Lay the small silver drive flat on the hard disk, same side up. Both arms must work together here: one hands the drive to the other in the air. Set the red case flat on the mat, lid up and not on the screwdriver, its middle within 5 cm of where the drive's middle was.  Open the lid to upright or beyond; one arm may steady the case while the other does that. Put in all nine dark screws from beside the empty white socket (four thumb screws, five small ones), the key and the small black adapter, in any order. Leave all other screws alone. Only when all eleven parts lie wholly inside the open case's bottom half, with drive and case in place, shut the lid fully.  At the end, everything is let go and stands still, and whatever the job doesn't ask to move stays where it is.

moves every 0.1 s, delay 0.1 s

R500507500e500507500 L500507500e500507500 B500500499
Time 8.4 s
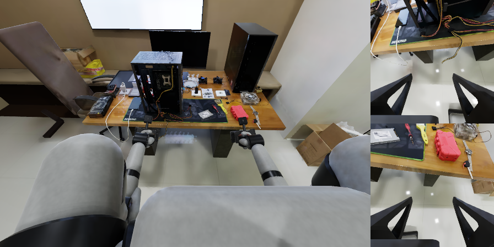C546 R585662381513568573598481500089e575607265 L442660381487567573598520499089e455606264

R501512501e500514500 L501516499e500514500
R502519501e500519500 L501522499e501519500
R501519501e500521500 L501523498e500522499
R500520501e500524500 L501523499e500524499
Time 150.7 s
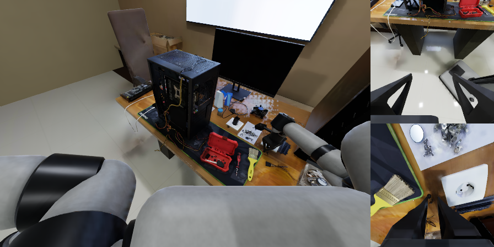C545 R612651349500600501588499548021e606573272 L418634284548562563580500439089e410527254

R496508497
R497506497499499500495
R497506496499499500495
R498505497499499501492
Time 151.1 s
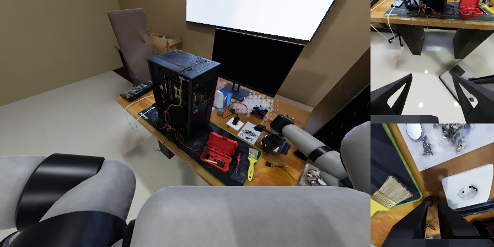C545 R612652349500600501588499548018e605574272 L418634284548562563580500439089e410527254

R498505496499499501493
R498505496499500501494
R499505496499500500495
R500504496499500500495
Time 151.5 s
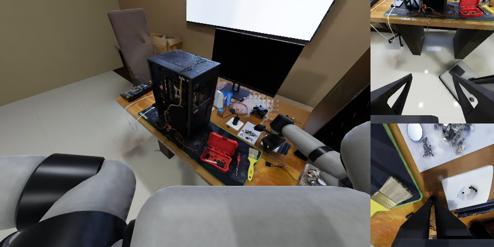C545 R612652350500600502588499548006e605574272 L418634284548562563580500439089e410527254

R499505496
R499505496
R499505496
R499504496
R499504496499500500506
R499504497
R500504497
R499504497
R499504497
R499504496
R499504496
R500504497
R500491497
R500478497
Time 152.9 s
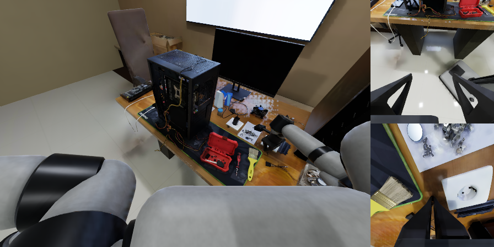C545 R612652350500600502588499548004e605574272 L418634284548562563580500439089e410527254

R485470490500492499500
R469467487501485499500
R455476479501480499500
R452488471500479498500
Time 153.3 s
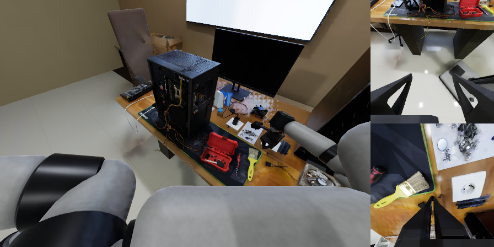C545 R602641345501600502580497560004e611568268 L418634284548562563580500439089e410527254

R450493470500478497500
R450489476502477497500
R450488485503477497500
R449488494504477497500e495482521
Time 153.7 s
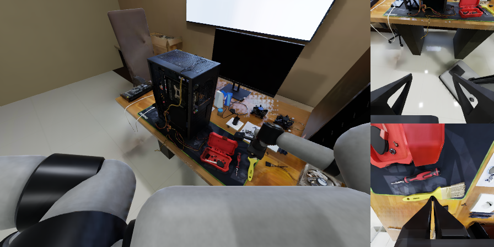C545 R579641331502600500556498583004e614564265 L418634284548562563580500439089e410527254

R445491505504477497500e486486531
R440492514505476498500
R438494518505477499500
R436496515503477499500
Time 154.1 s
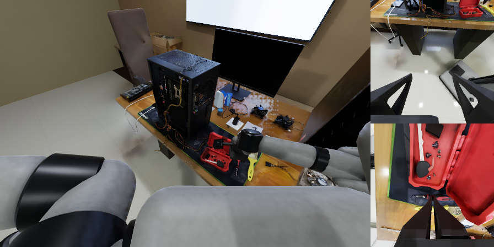C545 R556640329505600505525494597004e608561275 L418634284548562563580500439089e410527254

R446504515503480499500
R455509515503484500500
R476518511502492500500
R490523508501497500500
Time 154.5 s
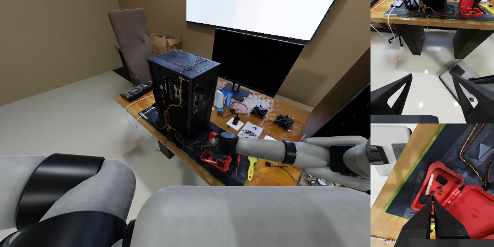C545 R538644332505600509502491600004e598563285 L418634284548562563580500439089e410527254

R498515504
R500504503
R499500503
R500500502
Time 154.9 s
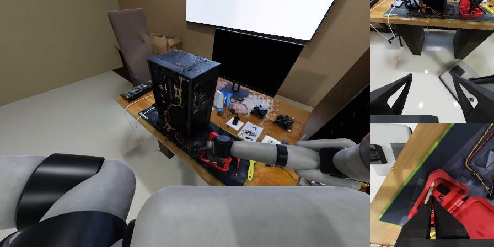C545 R536650333505600508499492600004e595566285 L418634284548562563580500439089e410527254

R499499502
R499498503
R500499503
R500499503
R500499502
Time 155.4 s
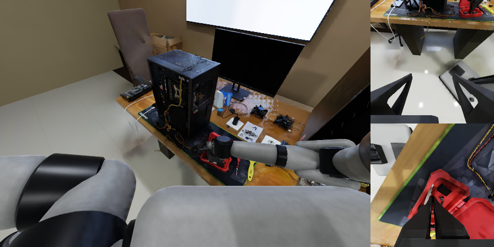C545 R536650333505600508499492600004e595567285 L418634284548562563580500439089e410527254

hold
hold
R501501501500500500514
R500501501500500500513
R500500500500500500508
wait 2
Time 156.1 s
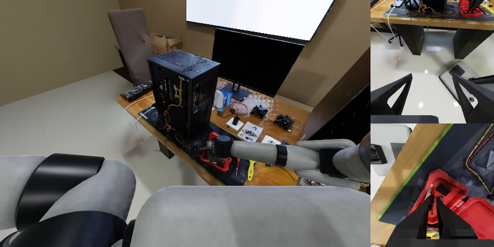C545 R536650333505600508499492600015e595566285 L418634284548562563580500439089e410527254

hold
R500489498
R500477495
R519473495500507501506
R541480492498515501506
R560492492497521500500
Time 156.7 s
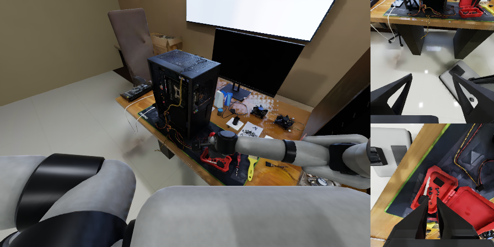C545 R538640333503599510504490599019e599562284 L418634284548562563580500439089e410527254

R564499491497522500500
R563503487496523501500
R561502488496522502500
R561503494497522501500
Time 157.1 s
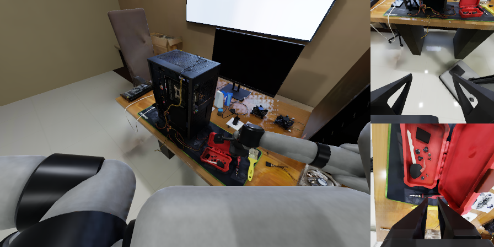C545 R563636333504600507536492593020e610560273 L418634284548562563580500439089e410527254

R560506497496522501500
R556508504496522502500
R555508509496522502500e505500495
R555508511496523502500e502499502
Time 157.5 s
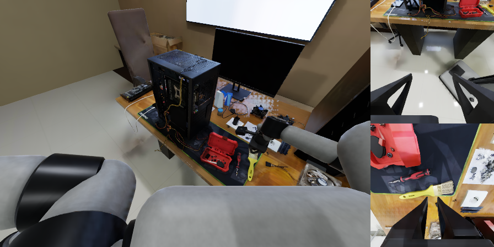C545 R586636337503600504563495577020e616561266 L418634284548562563580500439089e410527254

R555504517498522502500
R550504522500520502500
R543508520499518503500
R522518513499511503500
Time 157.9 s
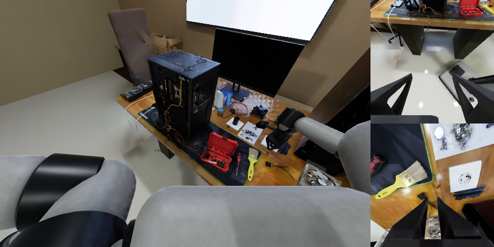C545 R611638343503600500584498554020e615561268 L418634284548562563580500439089e410527254

R507524508500504502500
R496517504
R495508501
R499504499
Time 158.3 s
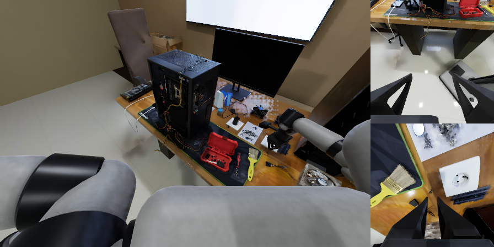C545 R614644347500600500588500548020e612565271 L418634284548562563580500439089e410527254

R500503499
R499503499
R499503499
R499503499
R499502499
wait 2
R500505500500504500500
R499508500500509500500
R498512499500514501500
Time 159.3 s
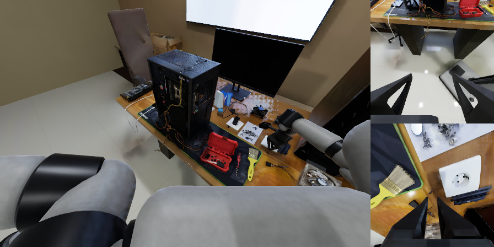C545 R614645347500600500589500545020e611566271 L418634284548562563580500439089e410527254

R497514500500516501500
R497515499499513501500
R495515500499509501500
R498514500500505500500
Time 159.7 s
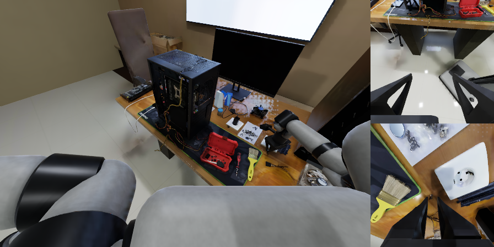C545 R614650347499600500596501528020e606572273 L418634284548562563580500439089e410527254

R500514500
R500510499
R500504500
R500500500500500500500
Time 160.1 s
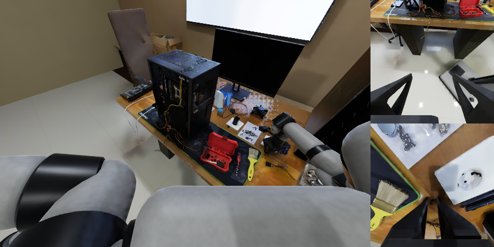C545 R614654347500600500597500525020e603575274 L418634284548562563580500439089e410527254

R500500500
hold
R502499500
R501497500
R502498500
R502500499
hold
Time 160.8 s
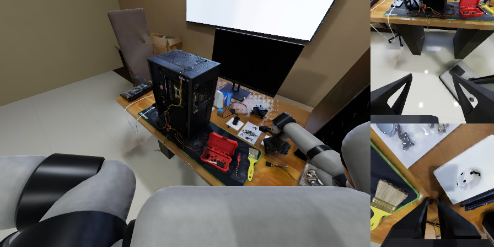C545 R614654347500600500597500525020e604575273 L418634284548562563580500439089e410527254

hold
R502490499
R505482499
R504472499
R503465500
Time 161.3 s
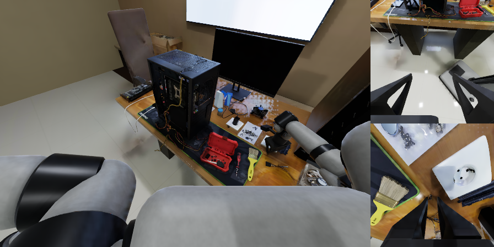C545 R615649346500600499597500525020e605573273 L418634284548562563580500439089e410527254

R502480503
R503502502
R499510498
R497508497
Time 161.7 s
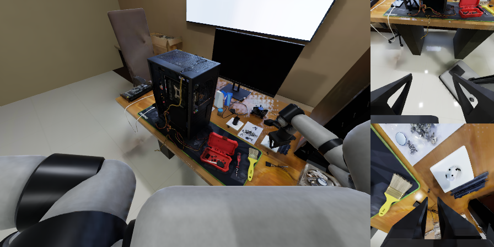C545 R616643347500600501597500525020e608569273 L418634284548562563580500439089e410527254

R498502500
R498501501
R498501501
R498501501
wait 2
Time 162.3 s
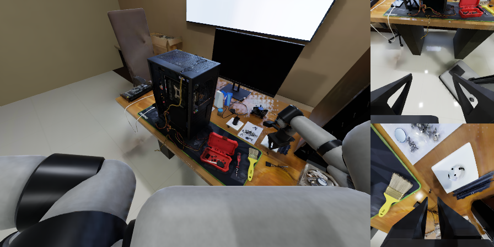C545 R615644347499600500597501525020e607571273 L418634284548562563580500439089e410527254

hold
R498510499500501499500
R497518499
R495521498
R498519497
R500515500
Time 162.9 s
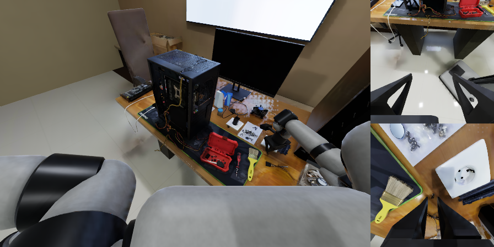C545 R613650346500600500597500525020e605574273 L418634284548562563580500439089e410527254

R501515499
R501510499
R501504500
R502501500500501500495
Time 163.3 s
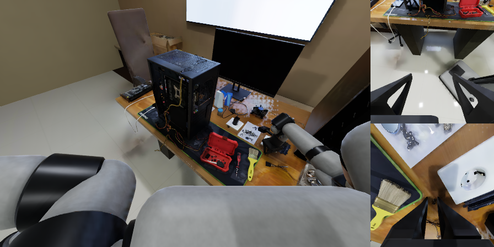C545 R613654346500600499597500525020e603576273 L418634284548562563580500439089e410527254

R502501500500501500495
R501502500500501500492
R500502500500501500494
R499501500500501500495
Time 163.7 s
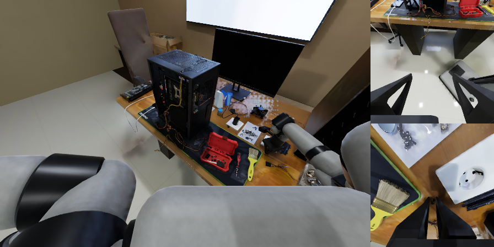C545 R613654346500600500597500525013e603576273 L418634284548562563580500439089e410527254

R500501500500500500495
R500501500500500500495
R500501499500500500495
hold
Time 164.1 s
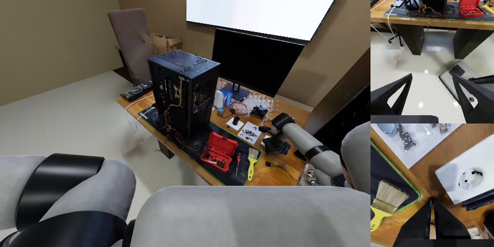C545 R614654346501600500597499525005e603576273 L418634284548562563580500439089e410527254

hold
R501502499500500500506
R501502499
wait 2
R500493499500494499500
R500484499501488498500
R500473500502480497500
R498468500502475496500
R487477492502474494500
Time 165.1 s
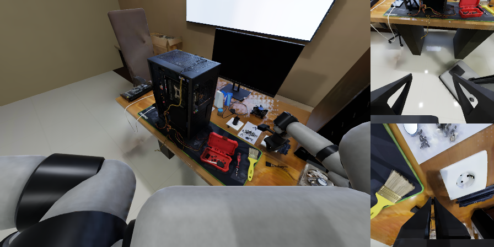C545 R612647346503600502590496544005e609570270 L418634284548562563580500439089e410527254

R477485489502473494500
R468493485502472495500
R470496482501473494500
R472492486502473494500e509476496
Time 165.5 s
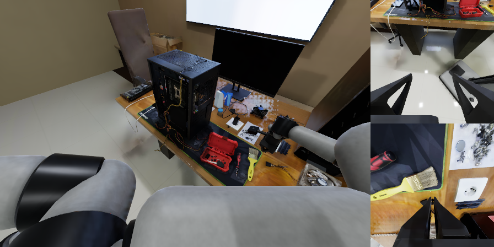C545 R601642342506600506569491572005e616562265 L418634284548562563580500439089e410527254

R471491489503473494500
R472486494505473494500
R470486494505473494500
R464490491503473495500
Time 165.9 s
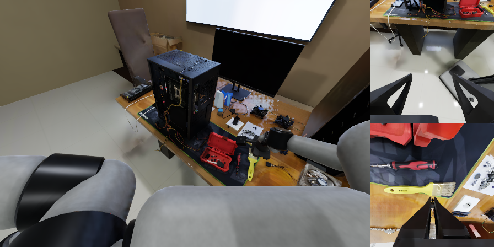C545 R586640334510599513531485594005e618554263 L418634284548562563580500439089e410527254

R458491492503474495500
R448495498503483497500
R437500503502491499500e477520530
R441507509502496501500e472525533
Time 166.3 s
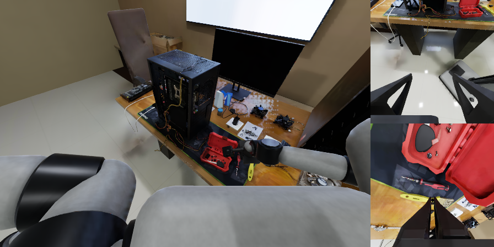C545 R567640328511598518500482598005e616554266 L418634284548562563580500439089e410527254

R455512515503498500500
R478519517
R491524513
R499517507
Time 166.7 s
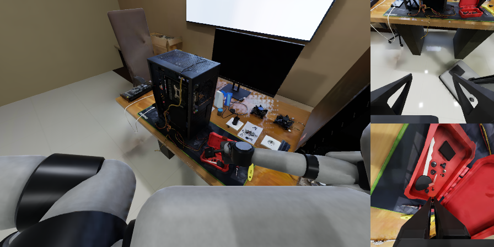C545 R552647331510598519498481598005e606563275 L418634284548562563580500439089e410527254

R501505504
R498499504
R498498504
R498498504
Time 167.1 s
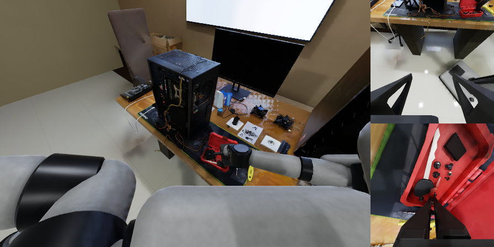C545 R553651331511598518498482598005e605566274 L418634284548562563580500439089e410527254

R499498504
R499498503
R499499503
R500499502
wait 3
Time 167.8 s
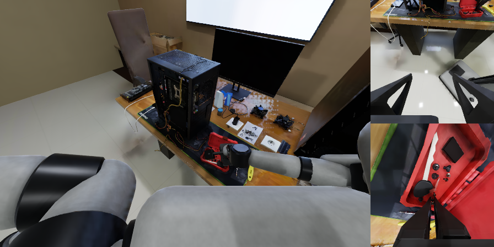C545 R553650332511598518498482598005e605566274 L418634284548562563580500439089e410527254

hold
R500501501500500500514
R500501501500500500512
R501501500500500500508
hold
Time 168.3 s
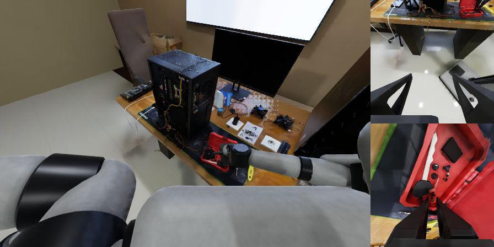C545 R553650332511598519498482598016e605566274 L418634284548562563580500439089e410527254

hold
hold
R499488496
R498475492
R506470495499505509529
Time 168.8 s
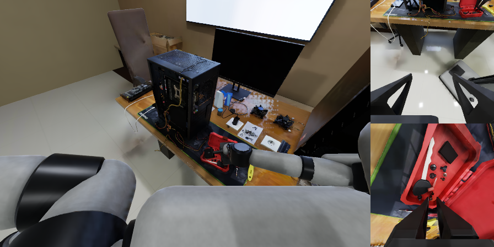C545 R552646332510597520498480598016e607564273 L418634284548562563580500439089e410527254

R515475494496508517529
R527486494496511520516
R525498487494511522500
R523503485493510524500e524473472
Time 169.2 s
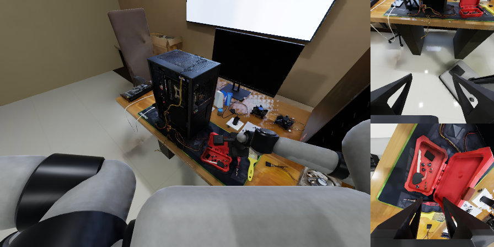C545 R555633334486597520514482597044e616557265 L418634284548562563580500439089e410527254

R522501487493510524500e520460482
R525495494494511523500
R528494498495511522500
R522497500495511522500
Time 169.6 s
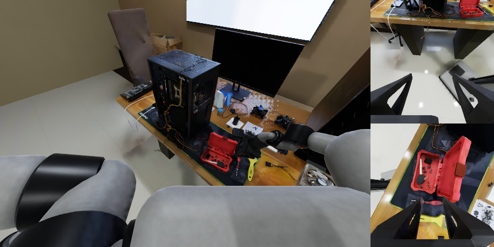C545 R561630333456588517529496596044e623546257 L418634284548562563580500439089e410527254

R518497505495511522500
R510497512496510523500
R505498516496510523500
R499499514496508520500
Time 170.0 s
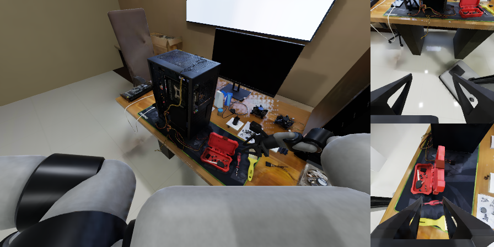C545 R569626337431568523543514589044e624541256 L418634284548562563580500439089e410527254

R496500509497505516500
R497500505498503508500
R498502501499501503500
R499502499
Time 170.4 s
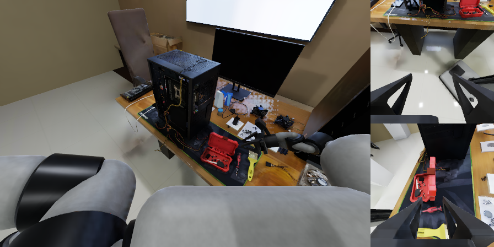C545 R569626341422557526546524585044e623547256 L418634284548562563580500439089e410527254

R499502498
R498502498
R498502498
R499502498
R499502498
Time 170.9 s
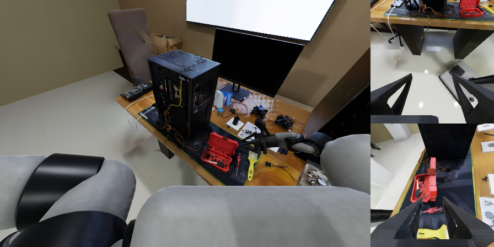C545 R568626341421556526546525585044e623547256 L418634284548562563580500439089e410527254

hold
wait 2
R492507503502500499500
R484514507504500497500
R478517508505501497500
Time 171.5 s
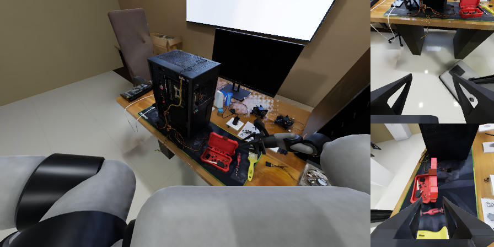C545 R566627342422556526546523586044e623549256 L418634284548562563580500439089e410527254

R478517508506501498500
R488510505504501499495
R495505502501501500495
R501503501500500499492
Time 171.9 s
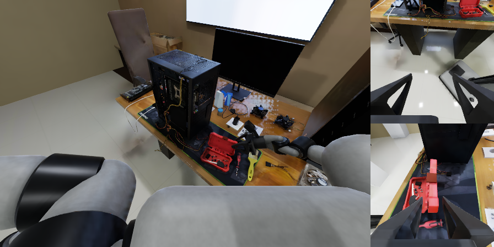C545 R560631345423556531547517587041e621558256 L418634284548562563580500439089e410527254

R501502501500500499492
R500501500500500499492
R501502500500500499492
R501502500500500499492
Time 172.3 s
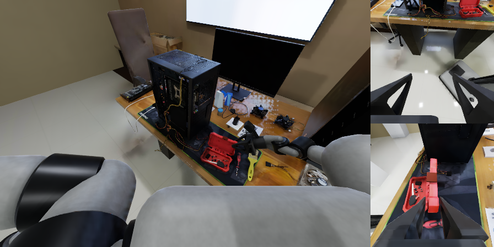C545 R560631345423556531547517587029e620558256 L418634284548562563580500439089e410527254

R500502500500500500494
hold
hold
hold
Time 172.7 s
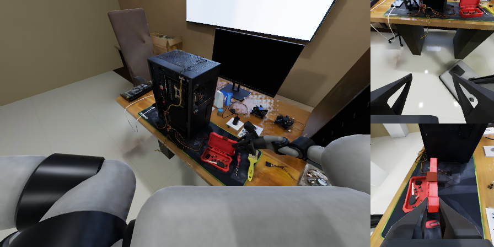C545 R560632344423556530547517587021e621558256 L418634284548562563580500439089e410527254

hold
R499499498504500498500
R498498496507500496500
R497499490512500492500
R495500486516500490500
R494502483516499490500
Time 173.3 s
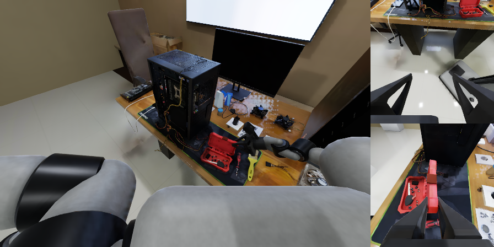C545 R560630345427557538548503587021e622556255 L418634284548562563580500439089e410527254

R495503483516500490500
R495504484516500490500
R494505483516499491500
R494505484516500491500
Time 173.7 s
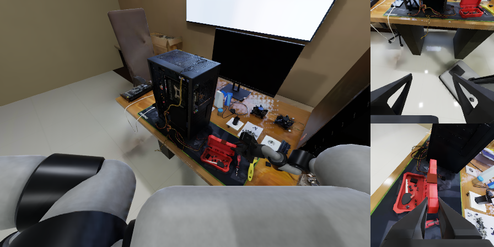C545 R557630340436555553547474584021e623552252 L418634284548562563580500439089e410527254

R494506484516500490500
R495506486512500492529
R497506490508500495529
R496505491499500501517
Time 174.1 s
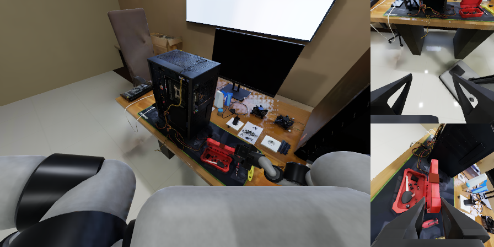C545 R554631334442549566541448575040e623554249 L418634284548562563580500439089e410527254

R494505490490500506500
R491504488484499510500
R490504487480498512500
R489507483485498510500
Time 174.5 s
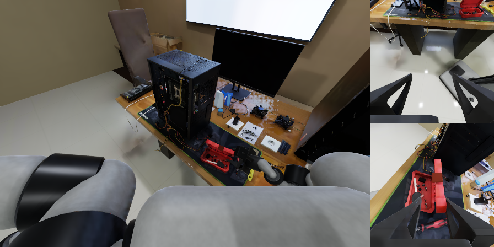C545 R551633330438552558546464581049e623554249 L418634284548562563580500439089e410527254

R487511478490498509500
R487519475491499508500
R489525476491500508500e495516495
R492521485494500507500e495515497
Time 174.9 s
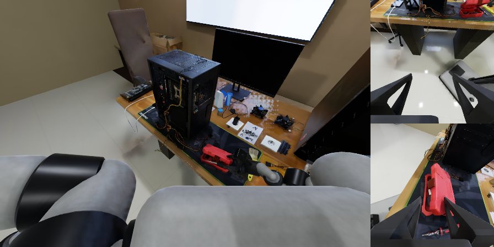C545 R546637322430552549547482586049e623555248 L418634284548562563580500439089e410527254

R496514494497499504500
R498506504500499503500
R498508501499499503500
R499508499
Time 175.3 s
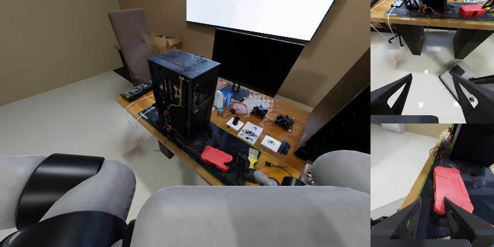C545 R544643318426550546548490587049e621560247 L418634284548562563580500439089e410527254

R501506498
R503506497
R503506497
R503506497
R503506497
R503506497
R502506497
R507494500
R512483503
